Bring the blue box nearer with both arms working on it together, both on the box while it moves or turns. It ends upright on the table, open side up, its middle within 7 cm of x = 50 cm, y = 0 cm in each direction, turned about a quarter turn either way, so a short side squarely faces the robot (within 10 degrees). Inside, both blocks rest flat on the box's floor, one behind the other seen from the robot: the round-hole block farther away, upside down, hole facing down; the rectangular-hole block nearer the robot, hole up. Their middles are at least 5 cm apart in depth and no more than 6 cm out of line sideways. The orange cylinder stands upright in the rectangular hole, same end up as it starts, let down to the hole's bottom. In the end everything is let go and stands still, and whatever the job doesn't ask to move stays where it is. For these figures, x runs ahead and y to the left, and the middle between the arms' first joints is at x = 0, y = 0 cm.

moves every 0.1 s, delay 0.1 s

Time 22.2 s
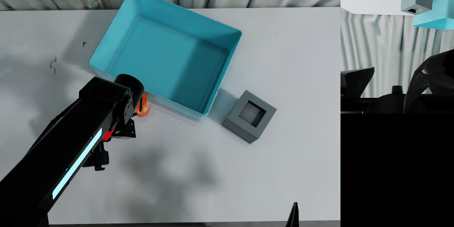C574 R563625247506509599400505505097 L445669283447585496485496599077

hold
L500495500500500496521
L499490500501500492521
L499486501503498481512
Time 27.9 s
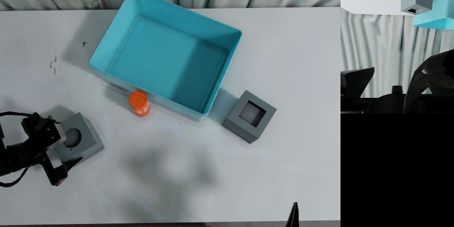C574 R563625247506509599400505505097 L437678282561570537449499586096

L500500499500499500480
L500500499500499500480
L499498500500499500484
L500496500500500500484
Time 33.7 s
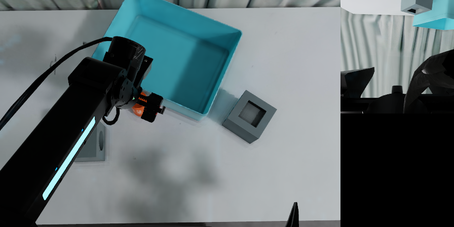C574 R563625247506509599400505505097 L476666305508598519409500540072

L503495500
L503497500
L502499500
hold
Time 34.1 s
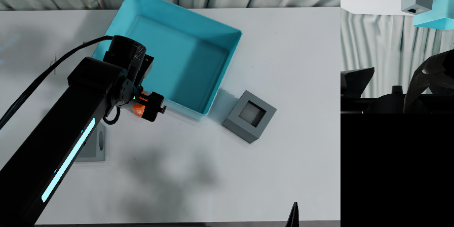C574 R563625247506509599400505505097 L477664305509598520409500541072

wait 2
L501502501
L501505503
L502513505
L502520505
L502525503
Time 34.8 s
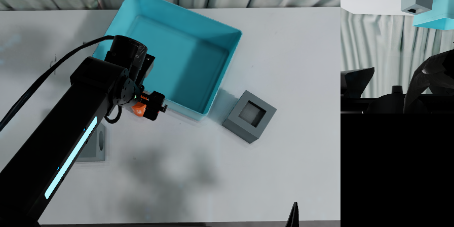C574 R563625247506509599400505505097 L477668306509597520409500541072

L502526502
L501522501
L500516501
L500508501500500501460
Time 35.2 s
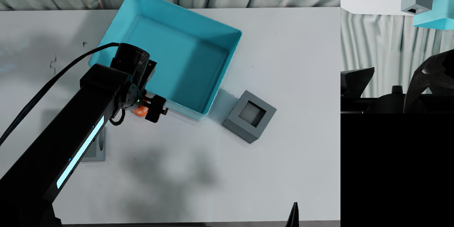C574 R563625247506509599400505505097 L478675307509597520409500541072

L500504500500500501460
L499503499499500501472
L499503499499500500485
L498502498499500500485
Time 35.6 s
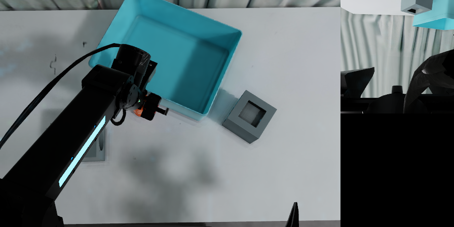C574 R563625247506509599400505505097 L478675307509597520409500541046

L498501497499500500485
L492495495499499500490
L487490493499498501490
L470485500500492501490
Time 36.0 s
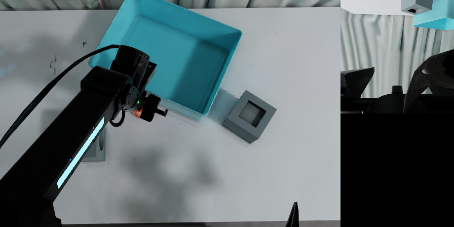C574 R563625247506509599400505505097 L477675305509598519409500541046

L456482509501487500490
L439490517501482500490
L432500520500481501490
L441508518500484501490
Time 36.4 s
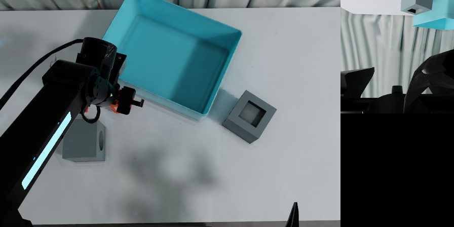C574 R563625247506509599400505505097 L456671310505598522403500523046

L450511515500487501490
L472512509500493500490
L486510506500497500490
L497507503
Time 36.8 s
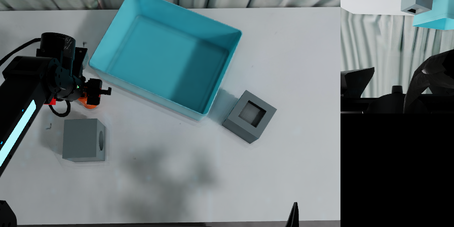C574 R563625247506509599400505505097 L442675313502598521401500511046

L500503502
L500502502
L500502501
L499502501
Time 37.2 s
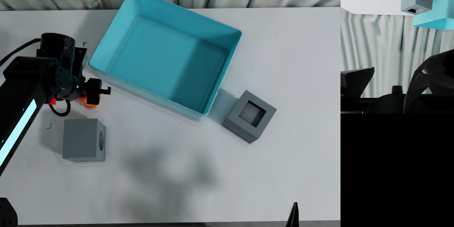C574 R563625247506509599400505505097 L442675314502598522401500511046

L499502500
L499502500
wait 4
R498503510498501501500 L500501500500499500527
R496506519496502501500 L500501500500499500527
R493509538494505503500 L500493499500500500520
R491511553492508504500 L500483500
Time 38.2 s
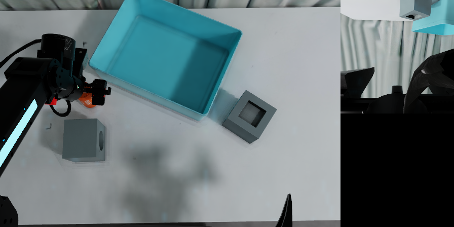C574 R560631254507520598400505507097 L442676313502598521401500510072

R489509564492510505500 L502467500501496500500
R489509568493510506500 L504455502502493499500
R489514568491510507500 L512457502505482497500
R488519567488509508500 L518464502507473495500
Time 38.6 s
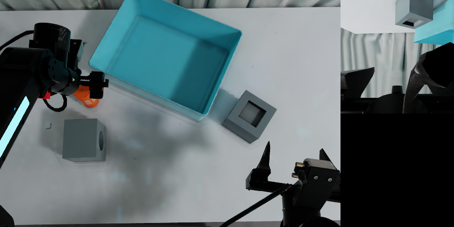C574 R555636280517535592402502518097 L444663314502597525400501501072

R487523566486509508460 L523475504508465495478
R488527564485509508460 L524481507510460495478
R488529562484509508467 L523483508512457497488
R488530561484509508486 L522483509513456498500
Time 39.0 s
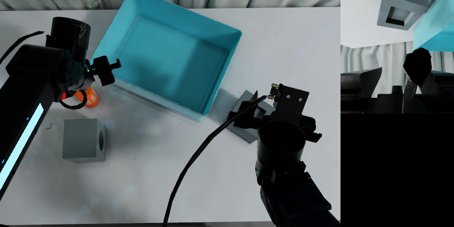C574 R549644307522552583404496528055 L453657316493594534410508457051

R488530561484508508495 L521486509514456500500
R489532561484508508500 L520493507512456501500
R490533552485507508500 L516505504509461502500
R491534544485506508500 L511512502508465503500
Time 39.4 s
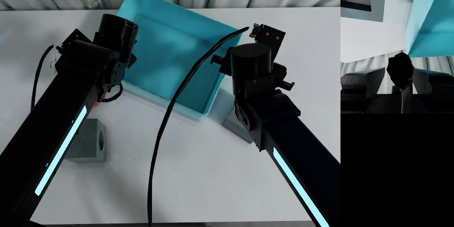C574 R543652333523566571408492538051 L463655321473588540441518421051

R494529526488504505500 L503512500505476503500
R498524511492503503500 L499508498503486503500
R500516502495502501500 L497500499502494503500
R500511500 L496498499501497503500
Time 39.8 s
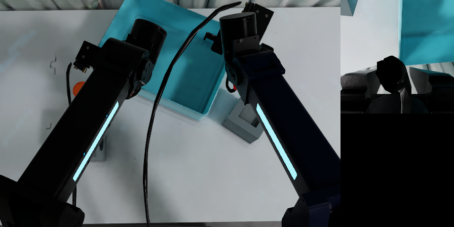C574 R541658341523574564410491542051 L465660321464586537459520411051

R501509499 L497497499
R501509499 L497497498
R501509498 L497497498
R500509498 L498497498
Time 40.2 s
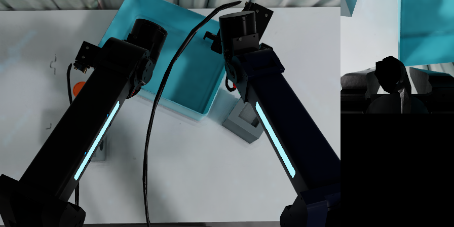C574 R541658341523574563410491543051 L465659321463585536459520411051

R500507499 L499497499
R500504499 L499498500
hold
hold
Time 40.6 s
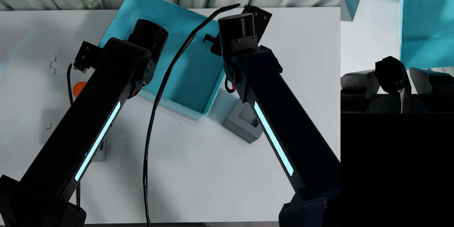C574 R541660340523575562410492543051 L464659321462585537459520411051

hold
R498503501 L500504500
R496506502501499500500 L500508500
R495515503 L500517500
R494522503 L501524501
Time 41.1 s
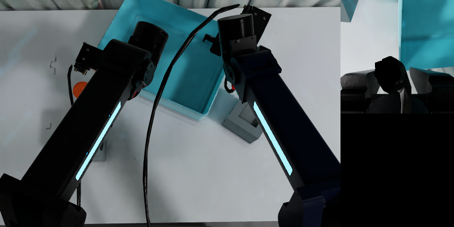C574 R541662341523574563410491543051 L464662320461585535459519411051

R495525501 L501523502
R497522500 L501521503
R499513500501499500460 L501514503501500499460
R499507500501499500460 L501508502501500500460
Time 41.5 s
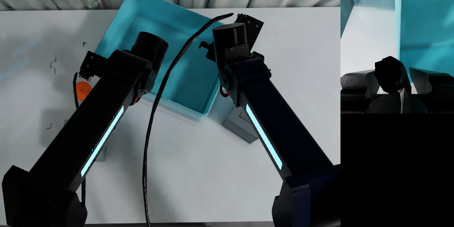C574 R540670341522575563410492542038 L464670320461585536459519411037

R499502501501499500463 L501503502500500500464
R499499501501500500482 L500501501500500500484
hold
R501499499 L500500500
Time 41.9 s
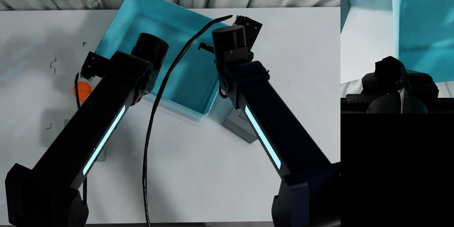C574 R539670341521574564409491541004 L464670321461585536459519411004

R499499494499504500500 L497499504500504500500
R498499489498507500497 L494499508500507500497
R495499479497513502497 L491499515500512499497
R492498473496516502497 L489498522501516498497
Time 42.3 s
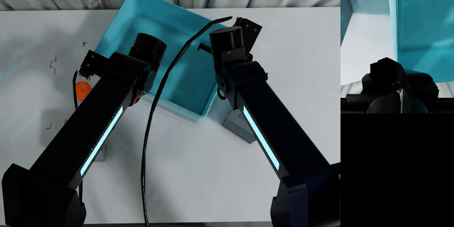C574 R538671338525576560413491548004 L462670322463585538452517414004

R489499467495520503497 L489498527502520498497
R487499463495523504497 L491498530502523498497
R484499458494525505497 L494498532502526498497
R482499456494526506497 L496498532502528498497
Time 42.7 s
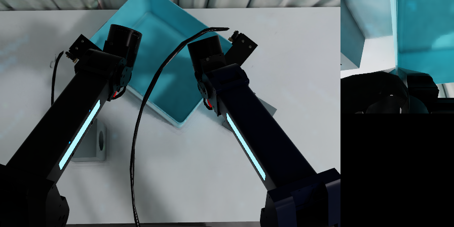C574 R533670325536580548428491569004 L456670331474585545432517429004

R480499454494527507497 L500498530502528498497
R479499455495527507497 L503498529502528498497
R478500454495527508497 L507498525502527499497
R477500454495526509497 L509498521502527499497
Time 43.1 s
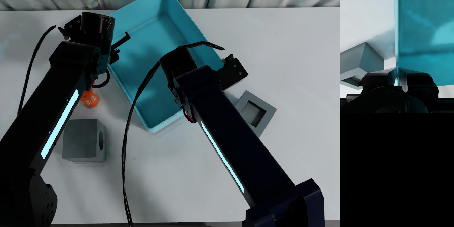C574 R524670310541586530454490588004 L453670340490585551413516454004

R477499454496525510497 L513498514502526498497
R477498453496524511497 L516498509502525498497
R480499450496522512497 L520498501502524497497
R483499449496520513497 L522498494501522497497
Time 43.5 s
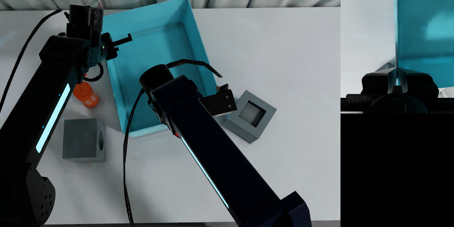C574 R515670293535592516482490598004 L457670343504585552403516481004

R490499449497516513497 L523498484501518497497
R497498450498513513497 L523499478501514497497
R503499457498509511497 L521499477502510497497
R506499464498507509497 L517499479502507497497
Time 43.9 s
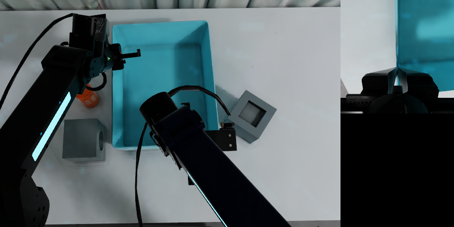C574 R513670276521597510498490599004 L464670334514586550401517498004

R505498477499504505497 L512498487502504497497
R504498486499502503497 L509498494501502497497
R503498492499502501540 L506498499501502497540
R502498494498501500540 L504498501501501498540
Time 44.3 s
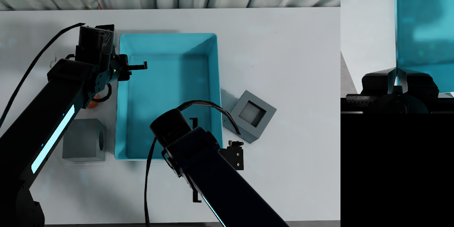C574 R514670271516598510502490599013 L467670330515585550401517501014

R503498495498501499537 L503496502501501498536
R503498495498500499517 L504495502501501498516
R503497496499500499505 L504495502501501498505
R503497496 L504495503502501498500
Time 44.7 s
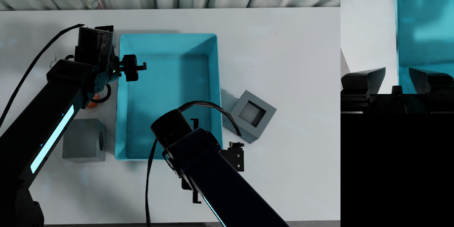C574 R514670270516598509502490599049 L466670330515586549401517501050

R502498497 L503496502
R502500497 L503496502
R502500497 L502498501
R502500498
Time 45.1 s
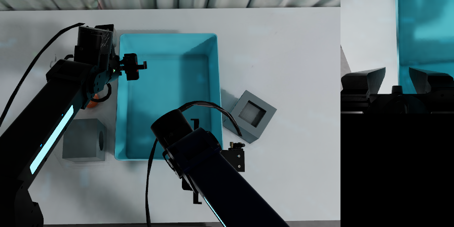C574 R514670270516598509502491600049 L467669330517585550402518502050

R501500498
hold
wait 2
R500493500 L500493499496501500500
R501486500 L500487499492501500500
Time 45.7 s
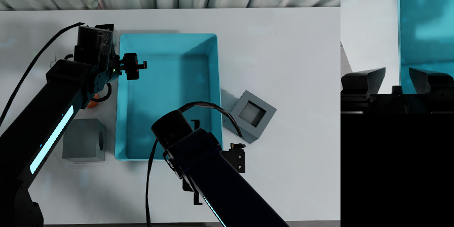C574 R515669269517598508502491600049 L467668331517585550402519502050

R503476503500493500500 L495483490484497501500
R506470506500486500500 L488486479476493502500
R513473510499475499500 L481494464472484502500
R517480513499466498500 L476501454470477501500
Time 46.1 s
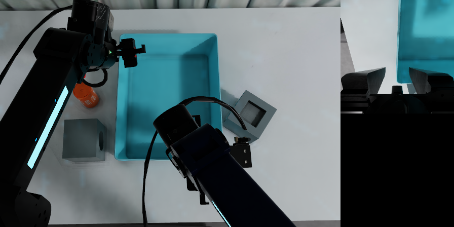C574 R517659271515598511488491599049 L466658328515593534402520491050

R518489515499460498500 L474505451470472499500
R517495516499457498500 L473505451471470498500
R516500517499456498500 L475503455473470494540
R516501517499456499500 L477500459474469492540
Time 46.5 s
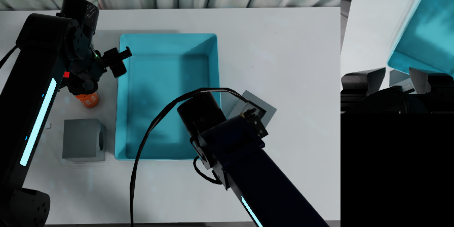C574 R524657276512598515442495581049 L458658311514599505413515452064

R516501518500456499500 L480497464476469489532
R516501519501455499500 L483496466477469488513
R515501519502455499540 L486496469478469485505
R515501520502455499540 L487495471480469483500
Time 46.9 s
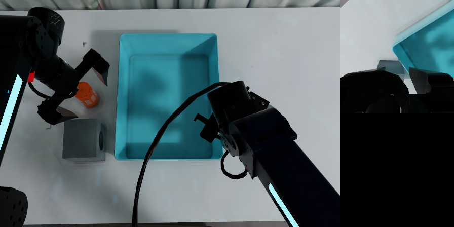C574 R532658282505598517409497541063 L451657300532594489442510420096

R515501520502455499534 L487498471482469480500
R515502520502456499515 L486500472485469479500
R515501521502456500505 L486506473488470477500
R514501521503455500500 L485511475490471477500
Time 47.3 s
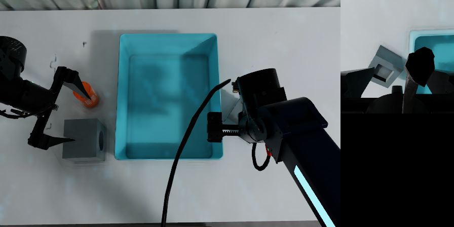C574 R539659288497598517401498490096 L446657289561579491480504402096

R515503519503455500500 L489514481494478481500
R514505518503455500500 L493514486496484486500
R513510518503457500500 L498508493499492492500
R512514518502458501500 L500504497499497496500
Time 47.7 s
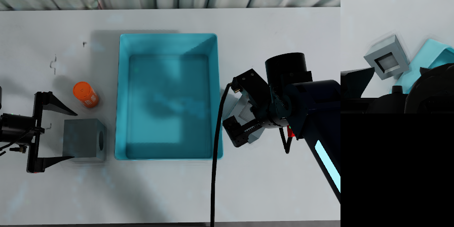C574 R546661294490598514419500441096 L443663283575566504503502400096

R508516514502468501500
R505515510502476502500 L501500497
R499509507502486503500 L500501496
R497505506502494503500 L500501496
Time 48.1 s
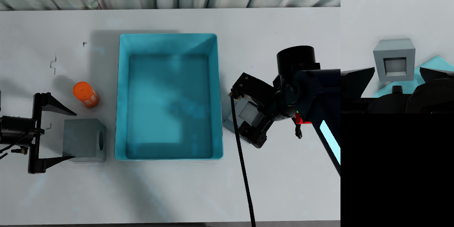C574 R550667297486599510441500419096 L443663284576565505504503400096

R495501505502498503500 L501501496497499499500
R495500505502499503500 L500501496497499499500
R495501505502499503500 L500501496
R495500505502499503500 L500500497
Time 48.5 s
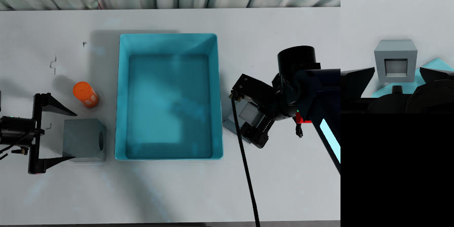C574 R550667297486599510442500419096 L443663283576565504504502400096

R495500504502499503500 L501500498
R497501503
R498501502
hold
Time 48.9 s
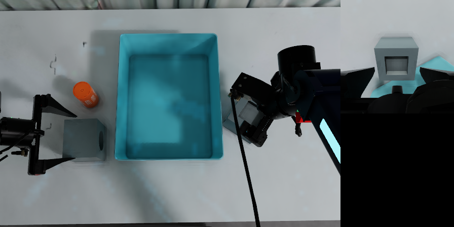C574 R549667298484598512442500418096 L443663283576565504504501400096

hold
hold
R500503500 L500503500
R499506501 L500506500
R499505500 L500505500
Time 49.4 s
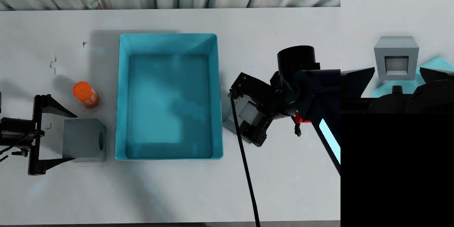C574 R548668298484598512443500418096 L443664282576564503505500400096

R500505500 L500506501
R500506500 L499507502
R499507500 L499508501
R499508499 L500507501
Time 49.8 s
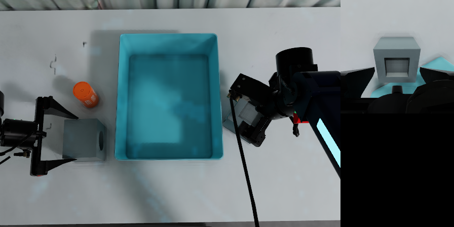C574 R548670298484598512443500418096 L443666282576564503505500400096

R499508500 L499508501
R500508500 L499508501
R500508500 L499508501
R500508500 L499508502
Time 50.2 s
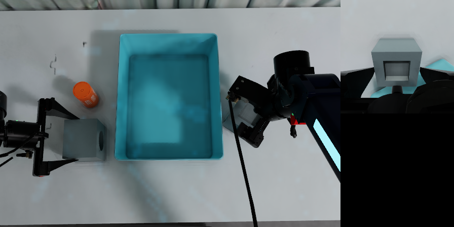C574 R548673298484598512443500418096 L443669282577564503505500400096

R500507500 L499508502
R500507499 L499508501
R499507499 L499508501
R500507500 L499508501
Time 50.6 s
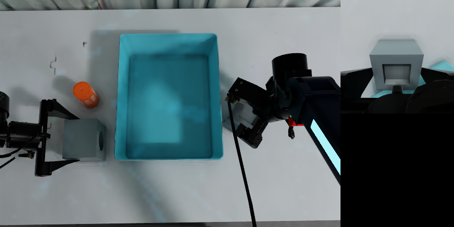C574 R548675298484598512443500418096 L443671282577564503505500400096

R500504500 L499508501
L499509501
L499508501
L499508501
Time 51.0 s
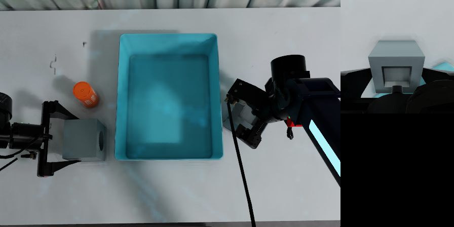C574 R548676298484598512443500418096 L443674282577564503505500400096

L499508502
L499506501
L499503501
L499501501
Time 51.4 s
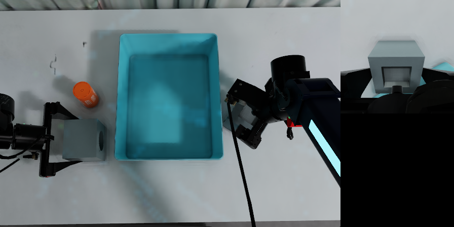C574 R548676298484598512443500418096 L443676282577564503505500400096

L499501501
hold
hold
hold
hold
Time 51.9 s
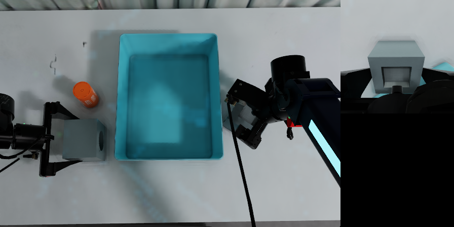C574 R548676298484598512443500418096 L443676282576564504505501400096

R500500500500499500478 L499501500500500500480
R499500500500499500478 L499501500500500500480
R499499500500499500484 L500498500499500501484
R500498500500500500484 L500496500499500501484
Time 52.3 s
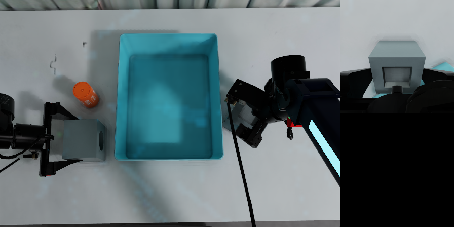C574 R548676298484598512443500418090 L443676282576564504505501400093

R500494499500500501484 L500481500500500508484
R500490498500501501490 L500465499500500515490
R501484496500505501490 L502444501500499525490
R502480496501509501490 L504433501500499530490
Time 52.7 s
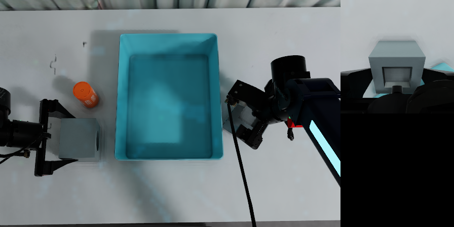C574 R549675296484598510442499419090 L442666282562579503503501400093

R503479496502513500490 L506433500500500534490
R504480494501515500490 L506437500499501535490
R506481494501516500490 L514457505500509532490
R505481493501516500490 L522471511501516529490
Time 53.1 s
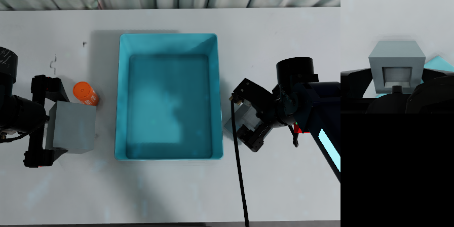C574 R549669293485598513430499429090 L446643285521598501496502400093

R506481493502517500490 L532489518503525524490
R506480493502517499490 L536497522505531521490
R506480496502517499490 L537499526508535519490
R505480497502516499490 L537498528510536519490
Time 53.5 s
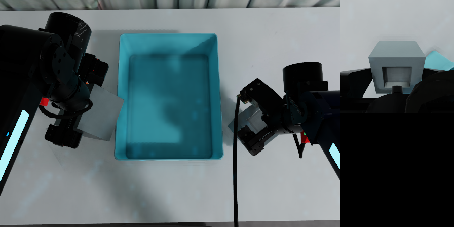C574 R551663290488598516417499444090 L460642295495600503460501408093

R502481500501516500490 L536497529512536518490
R501481504501516500490 L537497530514536517490
R499480509502516500490 L537496532517536515490
R499478512503516499490 L538495535519536514490
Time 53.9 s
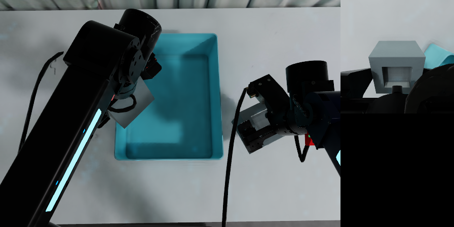C574 R551658289491598516408498460090 L475643304482596522423500436093

R498478514502517499490 L539494538522536511490
R499478514502517499490 L540494538523536509490
R499481512501517499490 L539495538523534505490
R500482511501517499490 L539493539525532503490
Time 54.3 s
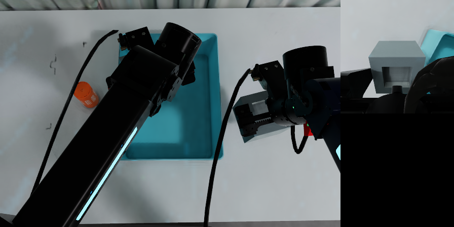C574 R549651294494598518402498478090 L489647314488587547403499477093

R500482512501516499490 L529511532520523501490
R500482512502515499490 L522528524515515499490
R501486509502512498490 L513540516510507498490
R502490506501509498490 L509545513508503498490
